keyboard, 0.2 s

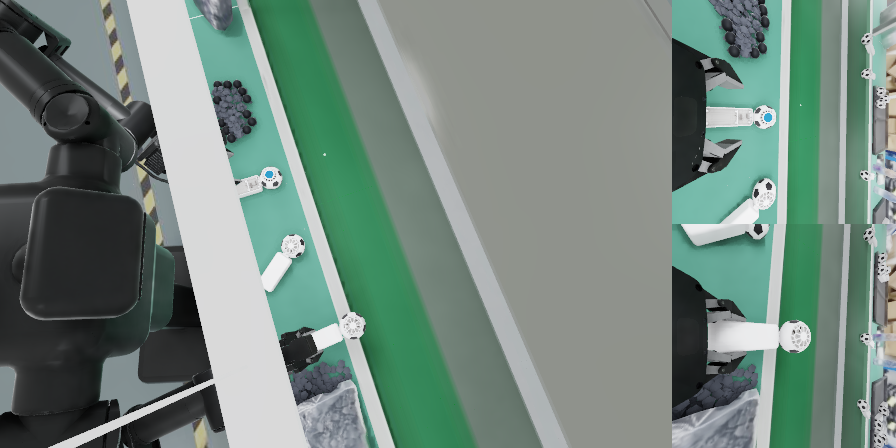R -60 1072 -40, 58 78 24, 40 -1 -92, 48. L -286 1018 427, 56 81 18, 31 0 -95, 79. Camera 1158, 0 97 26, 100 0 0

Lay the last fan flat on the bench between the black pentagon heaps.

R> a51 f8 w16 x21
